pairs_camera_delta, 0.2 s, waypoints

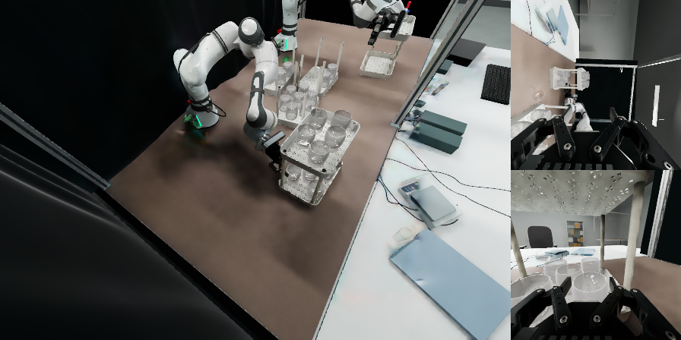R 181 3 937, 63 67 -39, -78 55 -31, 81. L 564 -655 968, -54 71 -46, -5 -57 -82, 81. Camera 861, -7 -57 -82

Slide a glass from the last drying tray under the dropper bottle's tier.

R: position x=-42 y=-56 z=+7 rotation rx=+0.6 ry=-0.1 rz=-0.4 grip=+1 | L: position x=-41 y=-26 z=-2 rotation rx=+7.9 ry=-20.4 rz=+5.8 grip=+7
